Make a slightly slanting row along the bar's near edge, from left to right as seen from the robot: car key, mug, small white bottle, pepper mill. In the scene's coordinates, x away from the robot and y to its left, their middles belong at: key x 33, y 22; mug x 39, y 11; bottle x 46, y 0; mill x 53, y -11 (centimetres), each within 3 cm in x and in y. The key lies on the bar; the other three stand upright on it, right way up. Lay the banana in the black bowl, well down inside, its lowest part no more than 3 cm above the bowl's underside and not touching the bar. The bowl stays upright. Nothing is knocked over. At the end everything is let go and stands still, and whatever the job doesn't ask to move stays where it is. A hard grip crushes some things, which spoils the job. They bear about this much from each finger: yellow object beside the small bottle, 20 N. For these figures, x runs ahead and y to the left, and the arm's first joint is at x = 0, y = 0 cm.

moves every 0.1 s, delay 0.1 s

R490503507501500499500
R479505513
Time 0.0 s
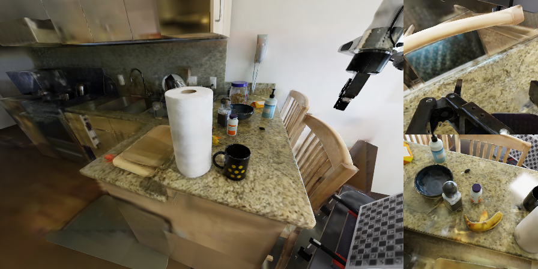C531 R612550358477597487436475427088e681482259

R461509525502500497500
R446512534502501495500
R433514544502501494500
R425515550502501493500
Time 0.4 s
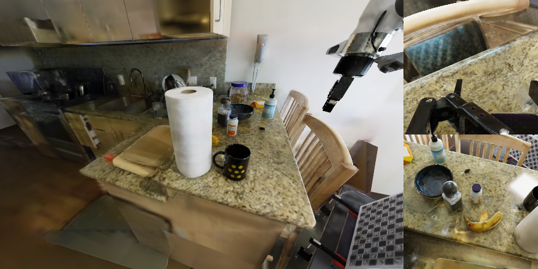C531 R603553362480597489437478426088e676479265

R421516555502501493500
R419517557503502493500
R419517558503502493500
R419516558503502493500
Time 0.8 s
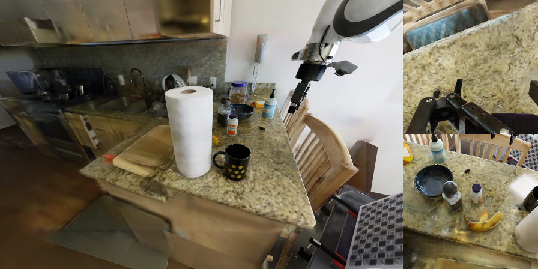C531 R583558375486599492436485425088e659474282

R419516557503502493500
R418515558503502494500
R421515556503502494500
R425514554503502494500
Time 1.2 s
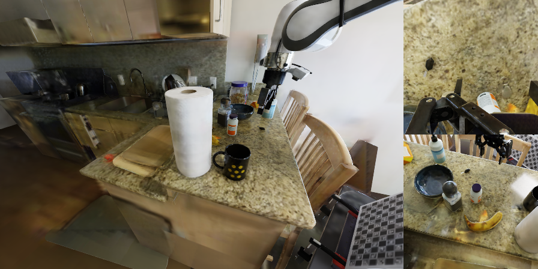C531 R561563388493600496435492424088e640476298

R435512547502502494500
R444510541502501494500
R456506534501501495500
R464503528501501495500
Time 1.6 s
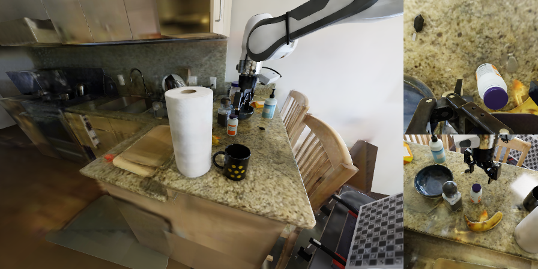C531 R543569400496600498435496424088e623483310

R477499520501502496500
R486497513501502497500
R493495508501502497500
R497494505
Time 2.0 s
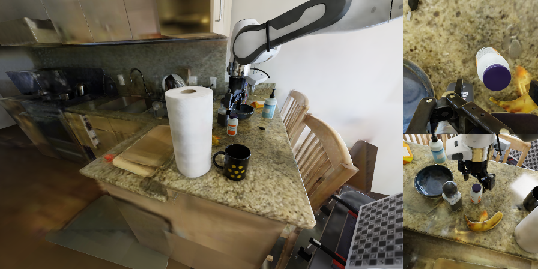C531 R536570405498600499434498424088e616489316

R499494503
R500495503
R499497502
R499499502
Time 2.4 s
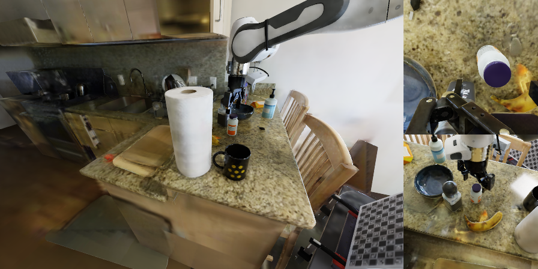C531 R536569406499600499434499425088e615489316

hold
hold
hold
hold
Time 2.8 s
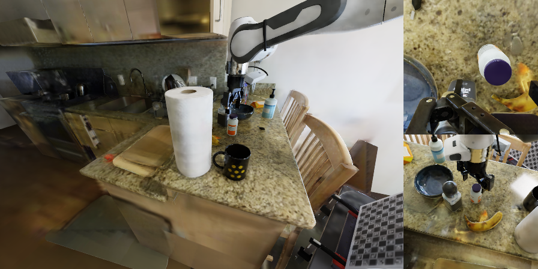C531 R535569406500600500433500426088e615490317

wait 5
R502508494
R503517490
R504529490
R503537492
R502535496
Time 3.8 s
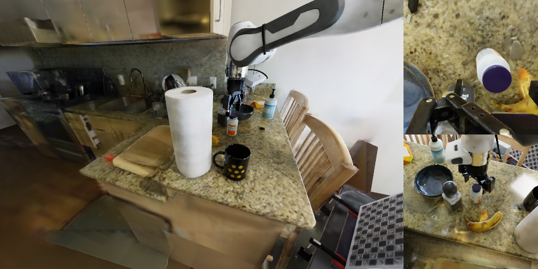C531 R536573405502600498433500425088e614490317

R500531498
R499520499
R499512500
R499506500502500503500
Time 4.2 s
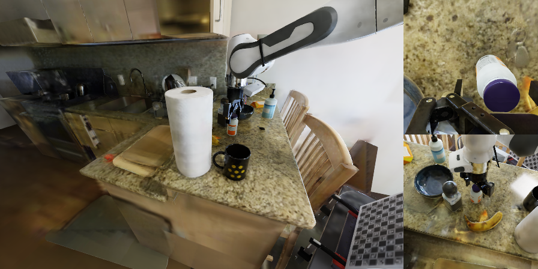C531 R536581404502600498433500425088e614491317

R498504500502500503500
R499504500
R499503499
R500503498
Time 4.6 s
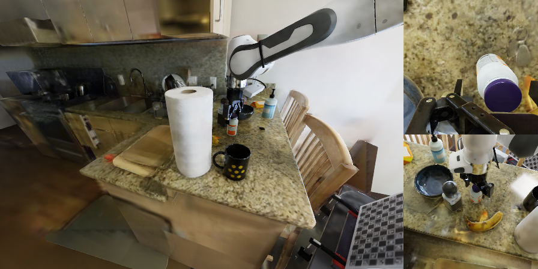C531 R536582404501600499433500425088e614491317

R501500497
R501498497
R501497497
R500498498
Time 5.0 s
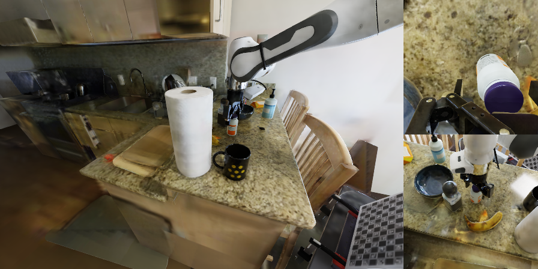C531 R536583404500600500433500425088e614490317

hold
hold
hold
hold
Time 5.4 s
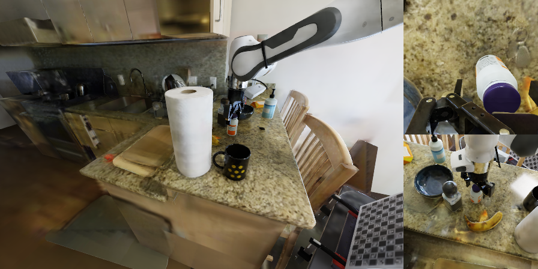C531 R536582404500600500433500425088e615489316

hold
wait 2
R499501502
R499501502500500500460
R499501502500500500460
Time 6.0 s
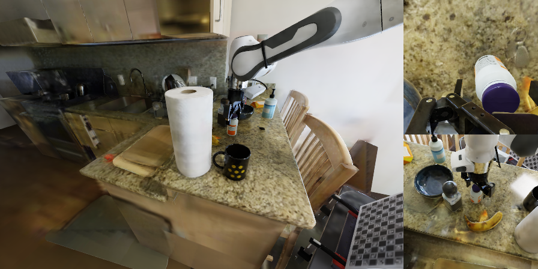C531 R536582403499600500433499425088e615489316

R500501502500500500460
R500501502500500499460
R500501502500499499460
R500500502500499499460
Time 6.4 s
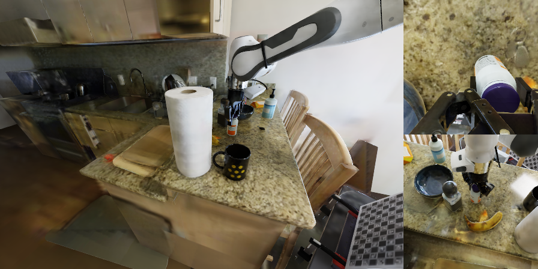C531 R536582403499600500433499426053e615489316

R500500502500499500460
R500500502500499500460
R499500502500499500460
hold
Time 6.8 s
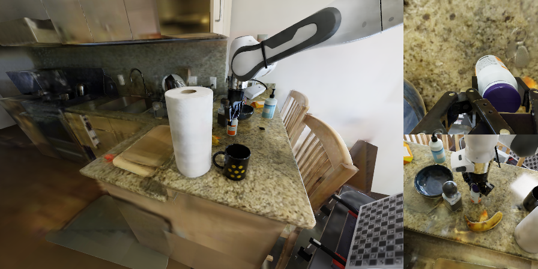C531 R536582403499600500433499425052e615489316

hold
hold
hold
R500491500
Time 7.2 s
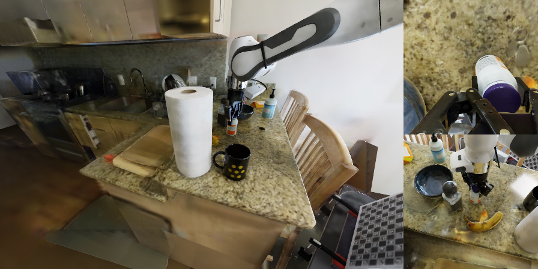C531 R536582404499600500434499425052e615490316

R500482500
R501471499
R502463497
R503469495
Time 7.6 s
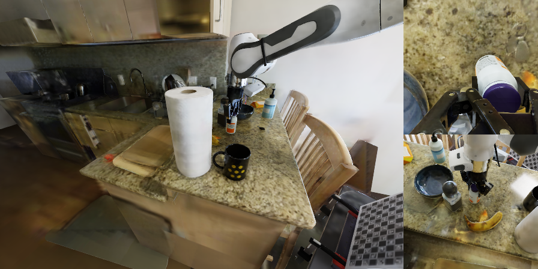C531 R535579405499600501434500425052e615490316

R505478494
R506487493
R507492493
R507493493
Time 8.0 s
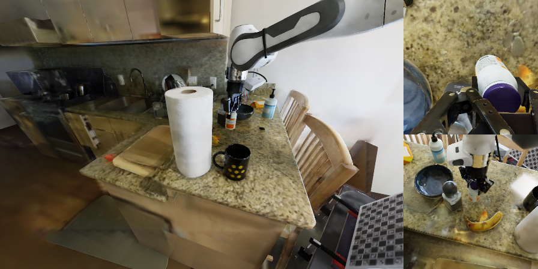C531 R534574406498600501434500425052e615489316

R507493493
R506493494
R504493495
R503496497
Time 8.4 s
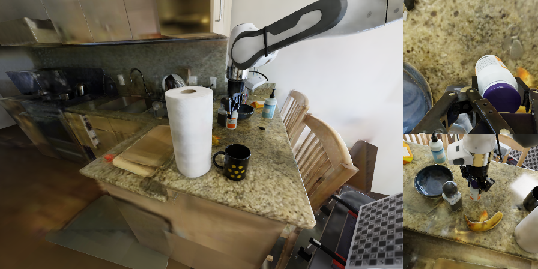C531 R535573404499600500434499425052e615489316

R502499498
R501501499
R501503499
R501503499
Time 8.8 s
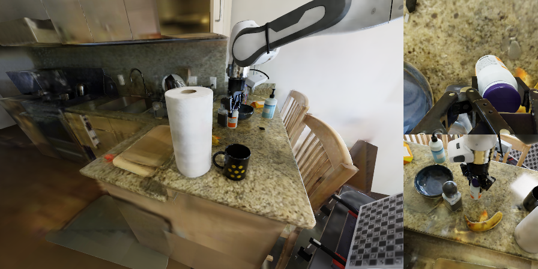C531 R536572404499600499434499425051e616488315

R501503500
hold
hold
hold
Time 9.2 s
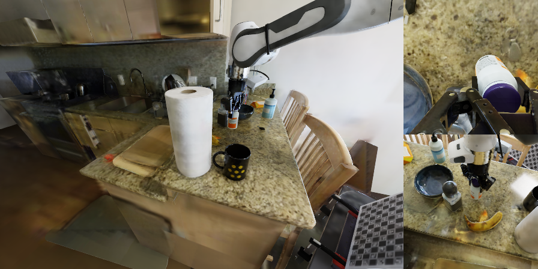C531 R536572404500600499434499425051e616488315

hold
R508499495501501500490
R516499490
R532499479501502500490
R544498471501503500490
R557498461501504501490
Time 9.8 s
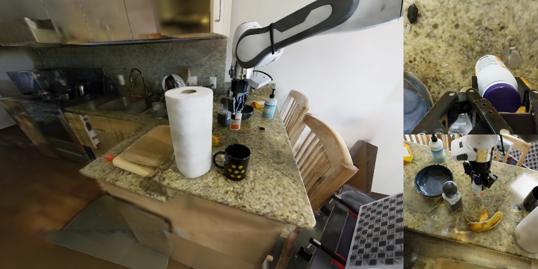C531 R541573401501600498434499425051e620486312

R566498455502505501490
R571499450502506501490
R573500447502506501490
R568504450502505502490
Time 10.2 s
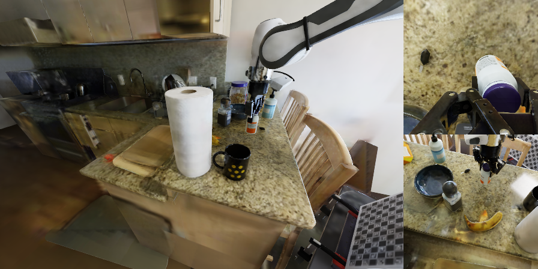C531 R558573389502600497431499427051e633478302

R562506455503505502490
R549511465503504503490
R538514474503504502490
R523517485503503502490
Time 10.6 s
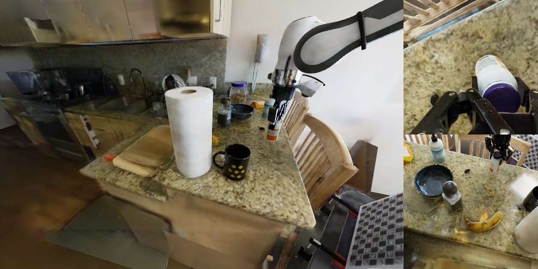C531 R576575376501600497429499430051e648473290

R512518494502503502490
R505516501502502501490
R501514505502502501490
R499510507502502501490
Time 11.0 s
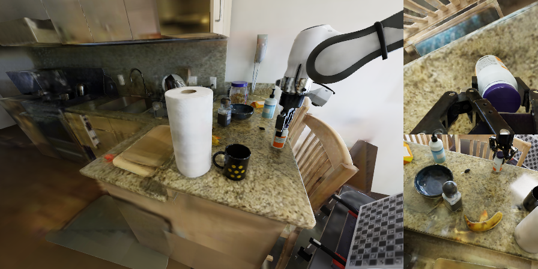C531 R580580372501600497429499430051e653473287

R499508509502502501490
R499504508502502501536
R500501507502502500536
R500500507502502500536
